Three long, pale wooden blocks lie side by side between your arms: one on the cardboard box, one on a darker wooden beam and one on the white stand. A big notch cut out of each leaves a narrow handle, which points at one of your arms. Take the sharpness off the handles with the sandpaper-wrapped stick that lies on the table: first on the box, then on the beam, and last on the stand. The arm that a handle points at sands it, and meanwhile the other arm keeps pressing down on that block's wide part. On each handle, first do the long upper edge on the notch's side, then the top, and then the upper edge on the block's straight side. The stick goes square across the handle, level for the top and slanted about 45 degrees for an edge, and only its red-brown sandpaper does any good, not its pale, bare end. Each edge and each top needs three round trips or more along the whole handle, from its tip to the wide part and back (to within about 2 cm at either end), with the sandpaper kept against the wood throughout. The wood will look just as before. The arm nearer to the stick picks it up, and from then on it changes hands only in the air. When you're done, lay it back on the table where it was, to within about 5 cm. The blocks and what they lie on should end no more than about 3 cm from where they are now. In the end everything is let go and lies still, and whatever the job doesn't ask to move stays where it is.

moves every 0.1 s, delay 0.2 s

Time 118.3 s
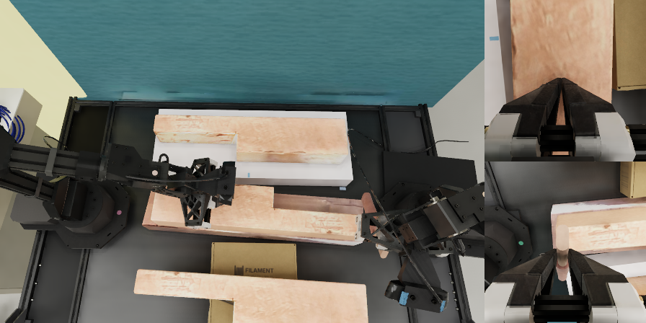C569 R566662269500600495403501524011 L487690292548588500495502400000

R477492521493542497491 L494510501500499504500
R476493523492545497491 L494511500500499504500
R478496526491549495491 L494510500500500504500
R480497528491550494491 L494510501500500504500
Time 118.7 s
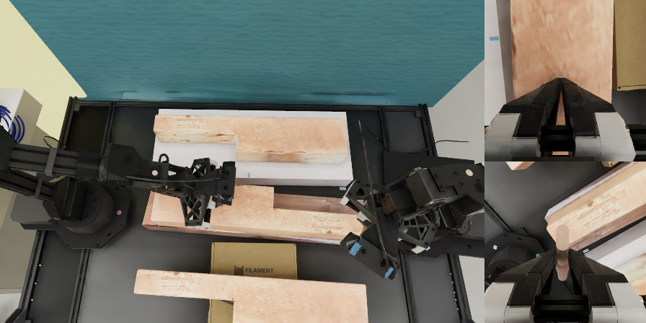C569 R559660276498599488429507570011 L487690292548588500495502400000

R485501529490552491491 L494510501500499504500
R488503529490553490491 L494511501500499504500
R494509529489553487491 L494511501500499504500
R499513529489553486491 L494511500500500504500
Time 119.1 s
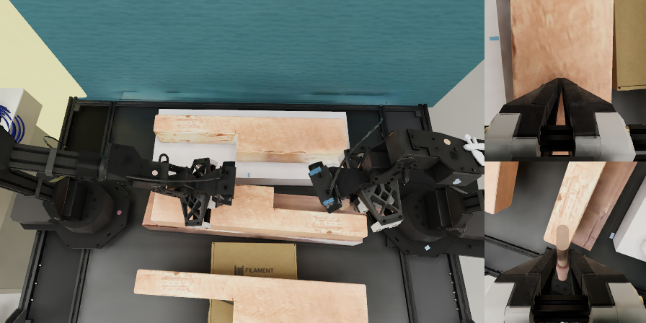C569 R554660287498598479489521597011 L487690292548588500495502400000

R507520528488552482491 L494510500500500504500
R512524526487551481491 L494510501500499504500
R516526524486549480491 L494511501500499504500
R518527522486548479491 L494511500500499504500
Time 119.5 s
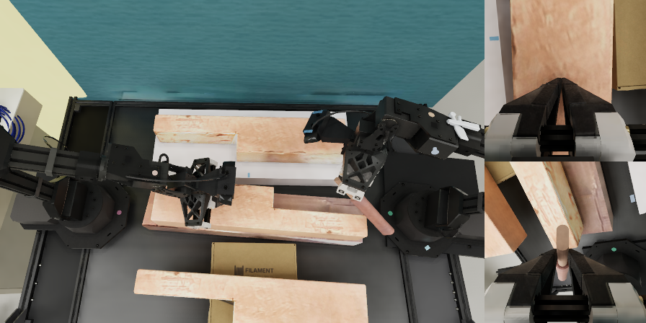C569 R555666299498595468557527577011 L487690292548588500495502400000

R519527520486544479491 L494510500500500504500
R519525518486541480491 L494511501500500504500
R517523514487534482491 L494510500500500504500
R516520511488529484491 L494510500500500504500
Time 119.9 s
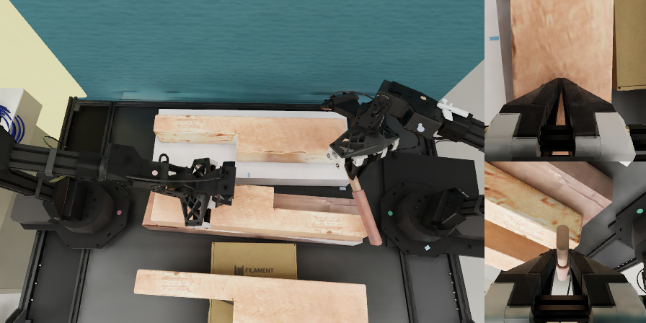C569 R562675307498589454595515527011 L487690292548588500496502400000

R513516506491520489491 L494511500500500504500
R512514503494514492491 L494510500500499504500
R511511500497507496491 L494511500500499504500
R512510499 L494510500500500504500
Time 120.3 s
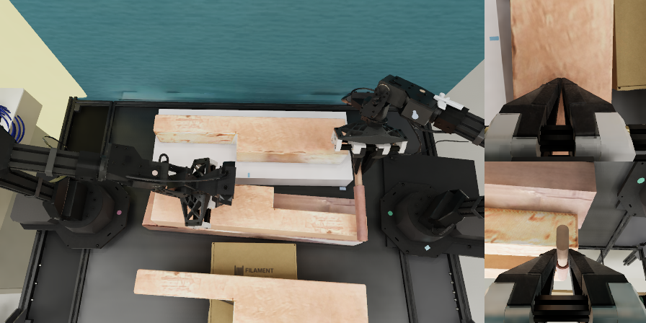C569 R567681311497584446600501497011 L487690292548588500495502400000

R512509498500500500491 L494510500500500504500
R512508498502499500491 L494511500500499504500
R510507498 L494511500500499504500
R509506498 L494511500500500504500
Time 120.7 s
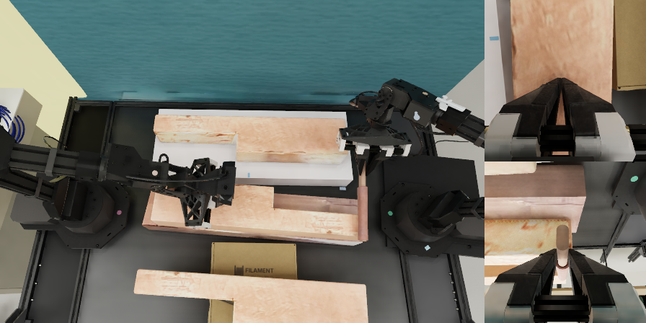C569 R571684311496584446600500493011 L487690292548588500496502400000

R506504498 L494510500500500504500
R503502499 L494510500500499504500
R502502499 L494511500500499504500
R502502499 L494510500500500504500
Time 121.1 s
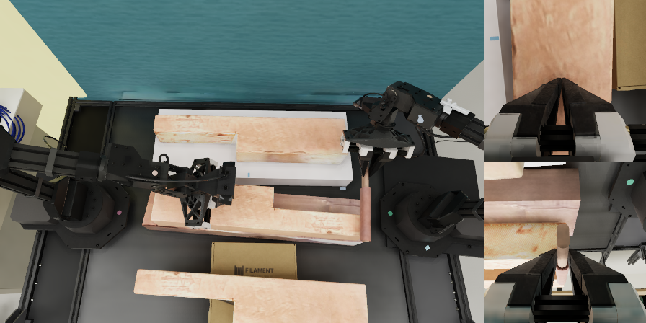C569 R572685311496585447600499492010 L487690292548588500496502400000

R502502498 L494510500500500504500
L494510500500499504500
L494510500500500504500
L494511500500500504500
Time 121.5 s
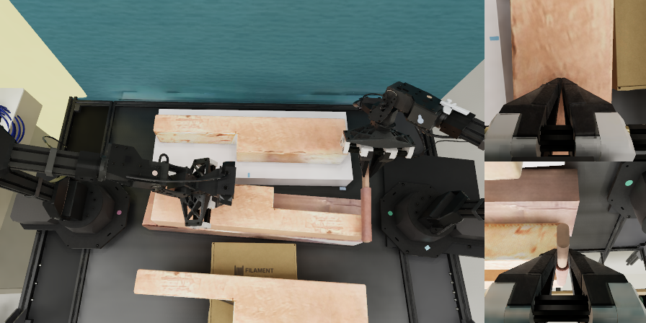C569 R573685311497585447600499493010 L487690292548588500496503400000

L494510500500500504500
L494510500500499504500
L494510500500500504500
L494511500500500504500
L494511500500499504500
L494510501500499504500
R497499498504500500491 L494511500500500504500
R493498496507500500491 L494510500500500504500
R485499497506500500491 L494510500500499504500
R477500499503500500491 L494510500500499504500
R467498503 L494511500500500504500
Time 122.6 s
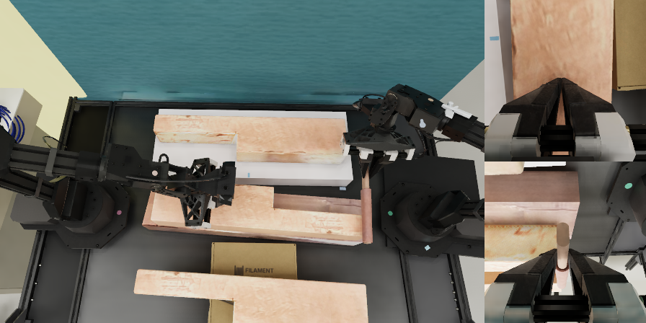C569 R572685309498587451600500495011 L487690292548588500496503400000

R459497505 L494510500500500504500
R452496505501502501491 L494510500500500504500
R448497505 L494510500499500504500
R444496505 L494511500499500504500
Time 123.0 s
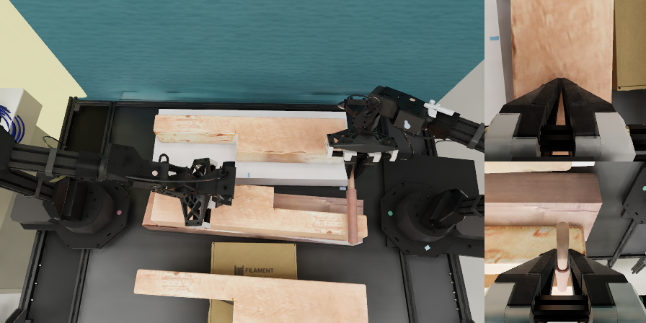C569 R560685310499588453600499495010 L487690292548588500496503400000

R443496506501501501491 L494511501500499504500
R444496505 L494510500500499504500
R445495505502501501491 L494511500500499504500
R449495504 L494511500500500504500
